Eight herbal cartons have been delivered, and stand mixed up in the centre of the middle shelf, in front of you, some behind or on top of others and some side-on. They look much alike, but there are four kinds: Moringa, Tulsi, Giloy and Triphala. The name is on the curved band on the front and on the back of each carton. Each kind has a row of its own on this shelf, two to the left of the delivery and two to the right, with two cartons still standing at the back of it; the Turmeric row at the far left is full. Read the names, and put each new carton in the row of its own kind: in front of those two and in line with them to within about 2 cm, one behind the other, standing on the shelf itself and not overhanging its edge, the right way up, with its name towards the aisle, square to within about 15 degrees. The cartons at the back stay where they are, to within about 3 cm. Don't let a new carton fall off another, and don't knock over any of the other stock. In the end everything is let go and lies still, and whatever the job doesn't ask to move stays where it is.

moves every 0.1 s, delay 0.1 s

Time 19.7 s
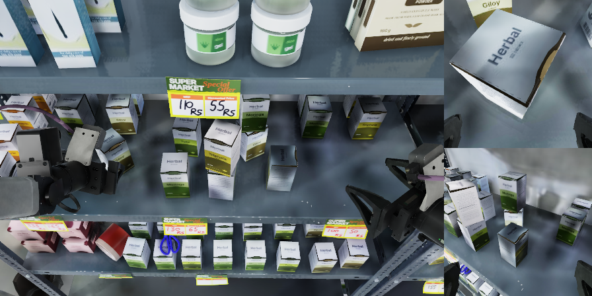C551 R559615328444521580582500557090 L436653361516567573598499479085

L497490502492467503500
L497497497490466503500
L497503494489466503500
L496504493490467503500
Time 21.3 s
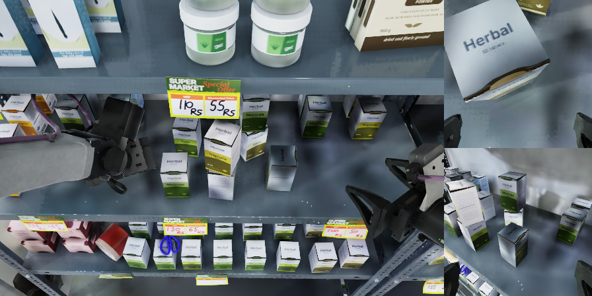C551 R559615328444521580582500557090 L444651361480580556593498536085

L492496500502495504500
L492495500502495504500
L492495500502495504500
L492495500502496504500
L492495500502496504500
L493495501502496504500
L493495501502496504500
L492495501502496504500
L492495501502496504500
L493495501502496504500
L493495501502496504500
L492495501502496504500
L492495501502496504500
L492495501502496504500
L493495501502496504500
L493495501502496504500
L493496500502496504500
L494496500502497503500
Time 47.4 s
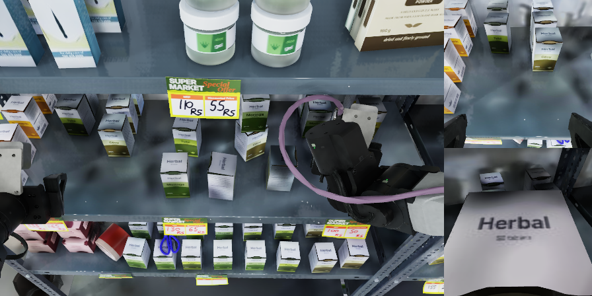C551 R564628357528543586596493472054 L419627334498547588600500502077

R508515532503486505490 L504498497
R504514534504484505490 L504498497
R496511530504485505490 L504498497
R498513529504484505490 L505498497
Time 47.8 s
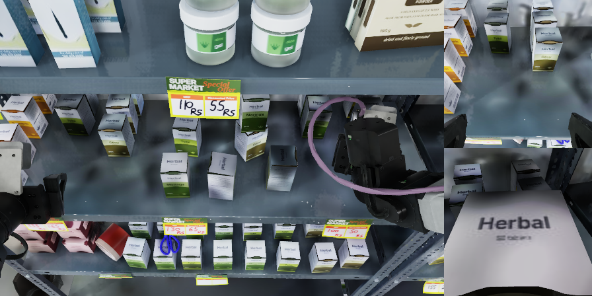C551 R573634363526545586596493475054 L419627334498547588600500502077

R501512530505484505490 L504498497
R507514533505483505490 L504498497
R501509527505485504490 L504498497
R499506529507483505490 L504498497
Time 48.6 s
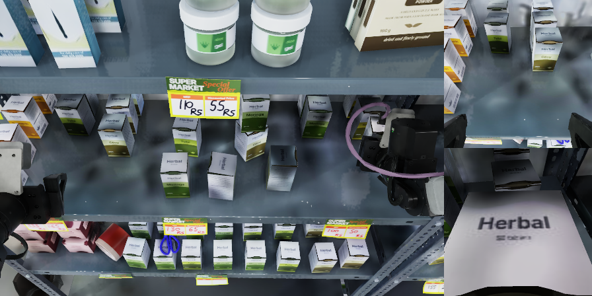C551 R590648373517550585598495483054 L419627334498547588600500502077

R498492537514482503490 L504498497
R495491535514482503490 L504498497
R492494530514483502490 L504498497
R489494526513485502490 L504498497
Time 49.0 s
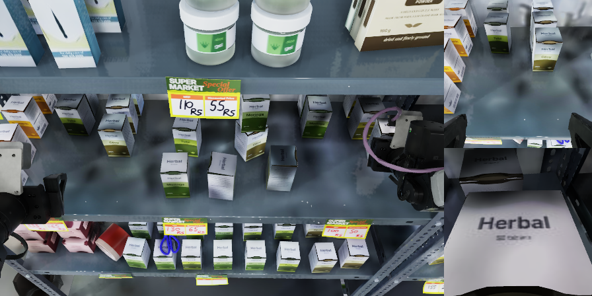C551 R595654379509548587600497491054 L419627334498547588600500502077

R487499520511487502490 L505498497
R485498516510489502490 L504498497
R484499514510490502490 L504498497
R485501512509491502490 L504498497
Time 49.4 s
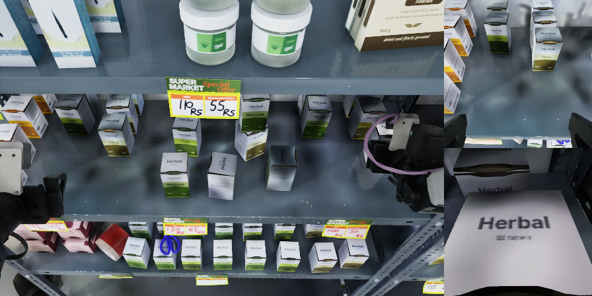C551 R595657380507547588600497493054 L419627334498547588600500502077

R486500510508491502490 L504498497
R485502508507491502490 L503498497
R485504507506491502490 L504498497
R485507506506491502490 L504498497
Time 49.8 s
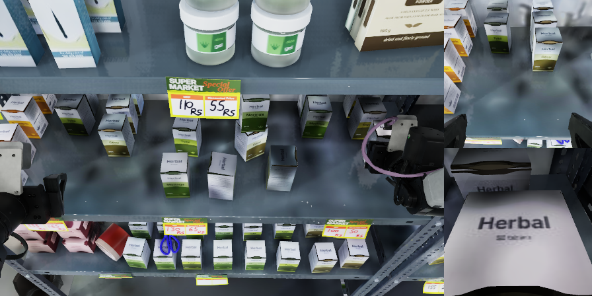C551 R595657381507545589600497493054 L419627334498547588600500502077

R485509504505491502490 L504498497
R485509502503492502490 L504498497
R485509500500492503490 L505498497
R485509500500493503490 L504498497
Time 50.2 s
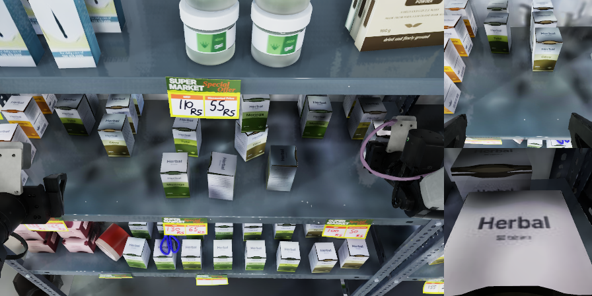C551 R595657382507542590600497493054 L419627334498547588600500502077

R486509500500493503490 L503498497
R486509500500493503490 L504498497
R486509500500493503490 L505498497
R486509500500493503490 L504498497
R486509500500493503490 L503498497
R486509500500493503490 L504498497
R486509500500492503490 L504498497
R487508500500493503490 L504498497
R488508499499494502490 L504498497
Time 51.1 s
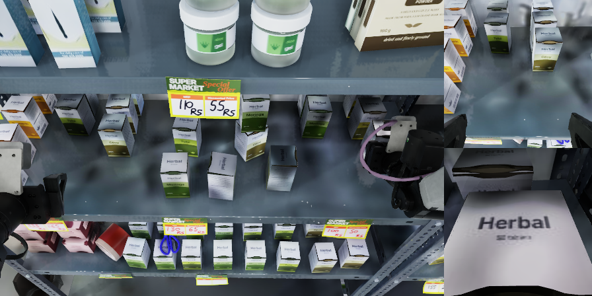C551 R595657382506541591600498494054 L419627334498547588600500502077

R489508499498494502490 L504498497
R489508499498494502490 L504498497
R489508498498494502490 L504498497
R489508498498494502490 L505498497
R489508499498494502490 L504498497
R489508499498494502490 L504498497
R489508498498494502490 L503498497
R489508498498494502490 L504498497
R489508498498494502490 L504498497
R489508498498494502490 L504498497
R489508499498494502490 L503498497
R490508499498495502490 L504498497
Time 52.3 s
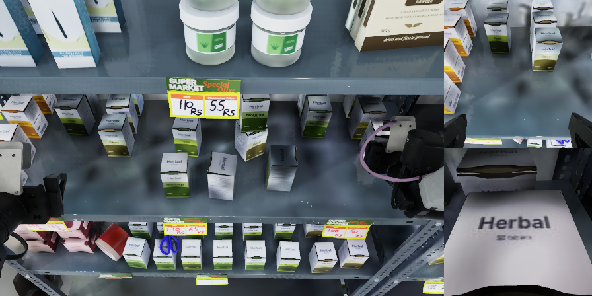C551 R594658382504541591600498496054 L419627334498547588600500502077

R492508498498496502490 L504498497
R493508498498497501490 L504498497
R494508498498497501490 L503498497
R494508498498497501490 L504498497
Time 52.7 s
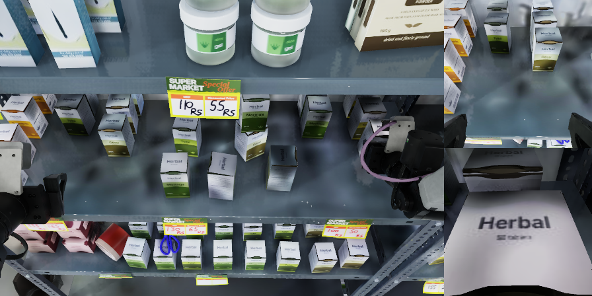C551 R593658382503540591600499497054 L419627334498547588600500502077

R494508498498497501490 L504498497
R494508498498497501490 L504498497
R495508498497498501490 L504498497
R492508496497498501490 L504498497
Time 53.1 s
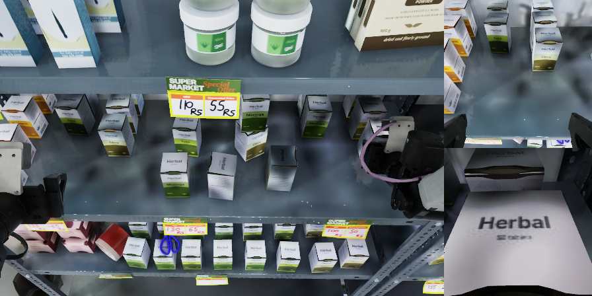C551 R593658382503540592600499497054 L419627334498547588600500502077

R489508495497498501490 L505498497
R489508495497498501490 L505498497
R490508496497498501490 L504498497
R492508496497498501526 L503498497
R493508496497498501526 L504498497
R494507497497498501517 L504498497
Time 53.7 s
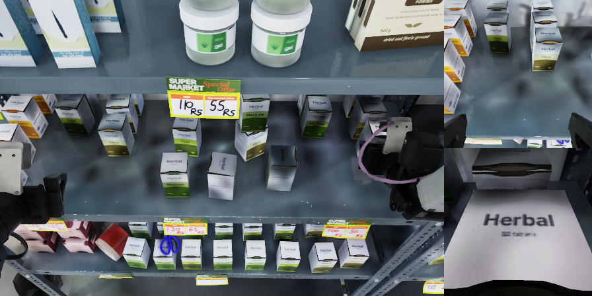C551 R591659381501542591600499499078 L419627334498547588600500502077

R497502500 L504498497
R498500501 L504498497
R498499502 L504498497
R501494493 L504498497
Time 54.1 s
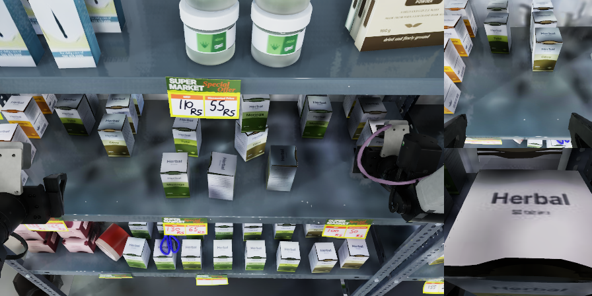C551 R591660381501543590600499500078 L419627334498547588600500502077

R504490483 L504498497
R503485472 L504498497
R503475468503499500500 L504498497
R497471471504501500508 L504498497
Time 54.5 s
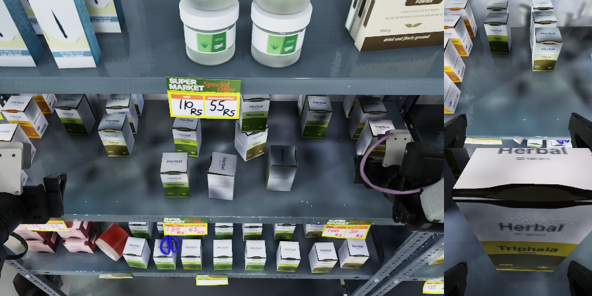C551 R591659370499547588600500500080 L419627334498547588600500502077

R490475472503503499508 L504498497
R475481473502504499505 L503498497
R463487471500504499500 L503498497
R455490471500505500500 L504498497
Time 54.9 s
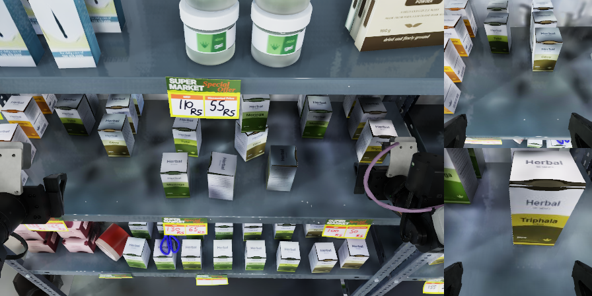C551 R582655361497546589600499504086 L419627334498547588600500502077

R455491471500508500500 L504498497
R454487477502510501500 L504498497
R453482482504511502500 L504498497
R459487486503512501500 L505498497
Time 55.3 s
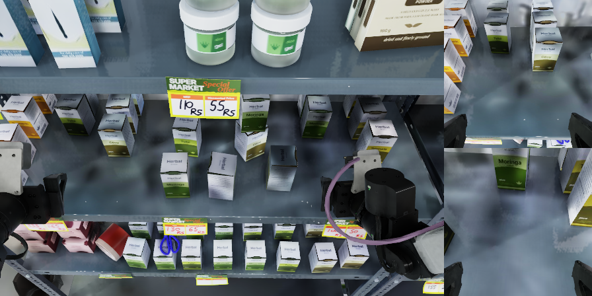C551 R560653350493547588600498509086 L419627334498547588600500502077

R462490490503513499500 L504498497
R464490495503514499500 L504498497
R464491497504514499500 L504498497
R469487502505514501500 L504498497
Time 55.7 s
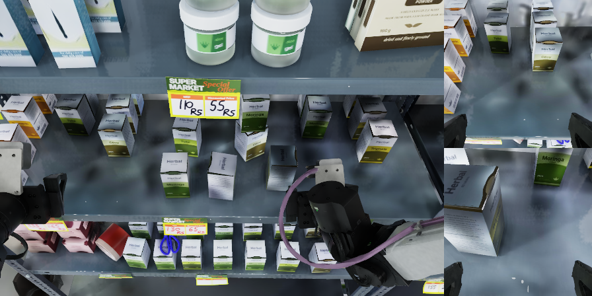C551 R543652346495547588600496508086 L419627334498547588600500502077

R474485504506514502500 L503498497
R482485506506513502500 L503498497
R486487505506511501500 L504498497
R495489504505509501500 L505498497
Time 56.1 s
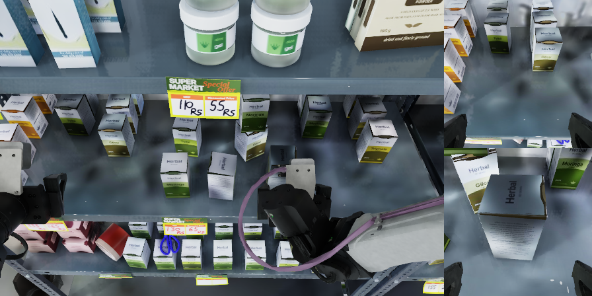C551 R532650346501545589600497501086 L419627334498547588600500502077

R500491504504507500500 L505498497
R504490504504506501500 L504498497
R503490504504505501500 L503498497
R502490505504505501500 L503498497
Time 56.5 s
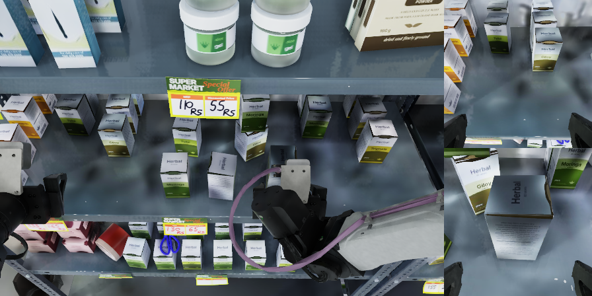C551 R532650346502545590600497499086 L419627334498547588600500502077

R501490505504505501500 L504498497
R501490505504505501500 L505498497
R501489505504504501500 L504498497
R500489505504504501500 L504498497
R500489504504504501500 L504498497
R500489504504504501500 L504498497
R500489505504504501500 L503498497
R500489505504504502500 L503498497
R500489505504504502500 L504498497
R500489505504504502500 L505498497
R500489505504504502500 L504498497
R500489505504504502500 L504498497
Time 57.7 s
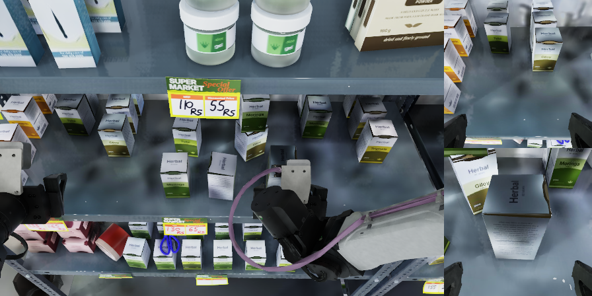C551 R532650346503544590600496498086 L419627334498547588600500502077

R500490504504503501500 L504498497
R501493502503503501500 L504498497
R501496501 L503498497
R500497501 L504498497
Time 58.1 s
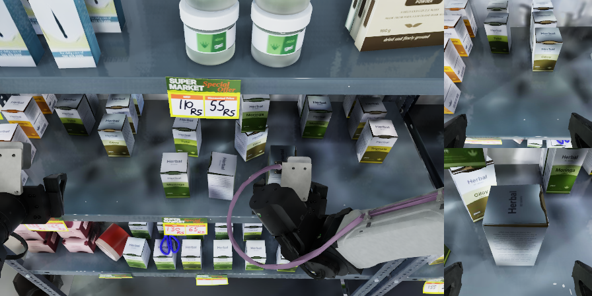C551 R533649347506542591600498495086 L419627334498547588600500502077

R499497500 L504498497
R499498500 L504498497
R499498500 L504498497
R499498500 L504498497
R496502511500499500500 L504498497
R494506522 L504498497
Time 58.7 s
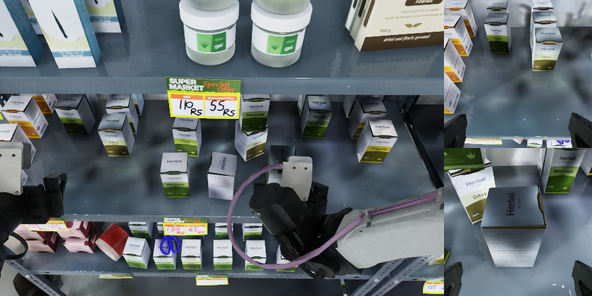C551 R532649348506542591600498494086 L419627334498547588600500502077

R494510532 L504498497
R496513538 L503498497
R496511535501496502500 L503498497
R494508531501495503500 L504498497
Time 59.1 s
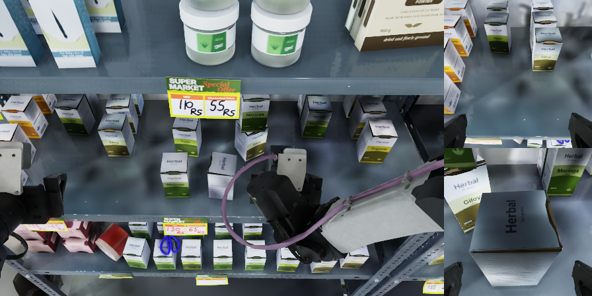C551 R533654358509543590600496491086 L419627334498547588600500502077

R493504524502495503500 L505498497
R492501520502495502500 L505498497
R494499511501496501464 L504498497
R497498503501497500464 L503498497
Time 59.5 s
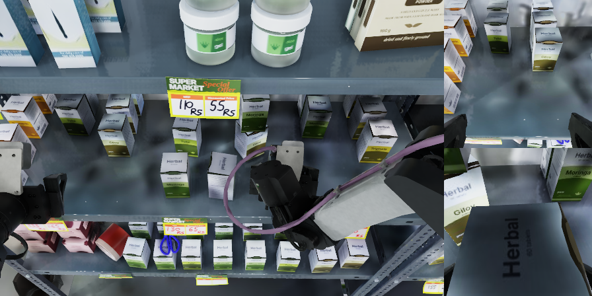C551 R533656363508542590600497493063 L419627334498547588600500502077

R498498501500497500477 L503498497
R498498501500497501491 L504498497
R498498501500498501491 L504498497
R498498500500497501491 L504498497
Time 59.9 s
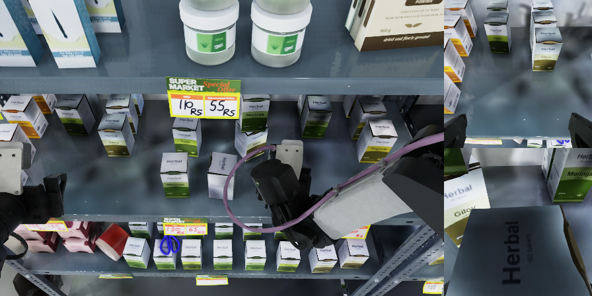C551 R533655363508542590600497493056 L419627334499547588600500502077

R498498501 L504498497
R497486502501498502490 L504498497
R494473504502497503490 L505498497
R494467504502497503490 L504498497
R494462505503498503490 L503498498
R494469505503498503490 L502499499
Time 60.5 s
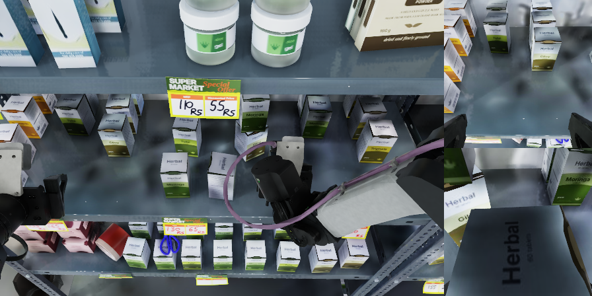C551 R532650363507542591600498493056 L420627333499548588600500501077

R497478503502498502490 L502498499
R499489501501498500490 L502498499
R500494500 L501498499
R499496500500498500490 L501498500
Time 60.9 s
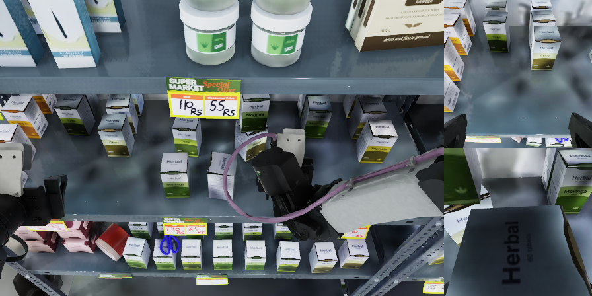C551 R532648363507542591600498493056 L420627333499548588600500501077

R501498500 L502498500
R501499500 L502498500
L501498500
R500498500 L501498500
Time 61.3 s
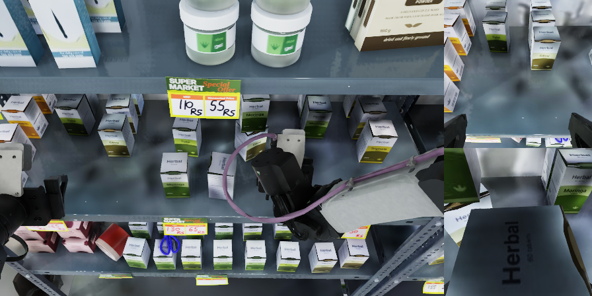C551 R532648363507542590600497494056 L420627333499548588600500501077

R500498500 L501498500
R500498500 L501498500
R499497500 L501498500
R499495501 L501498500
R499494502 L501498500
R499494502 L501498500
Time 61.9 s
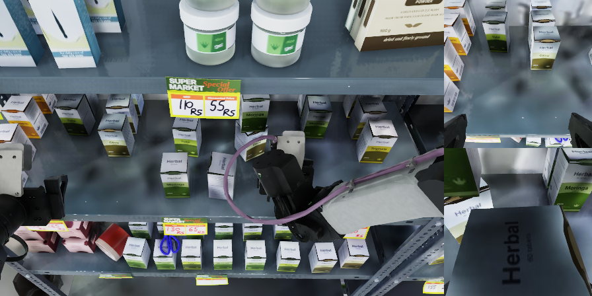C551 R532649363506543590600497495056 L420627333499548588600500501077

R499495502 L500498500
R500495501 L500498500
R500495501 L499498500
R500495501 L499498500
R500495502 L499498500
R499494502 L499498500
R499494502 L499498500
R499494502 L499497500
R499494502 L500498501
R499494502 L500498501
R499494502 L500498501
R499495502 L499498501
R499495501 L499498501
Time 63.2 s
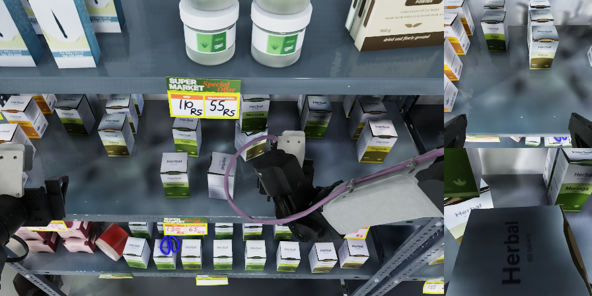C551 R532649363506543590600497495056 L421627333500548588600500501077

R499496501 L499498501
R499497501 L499498501
R500498500 L499498501
R500498500 L499498501
R504492501501505501490 L499498501
R508486502502510502490
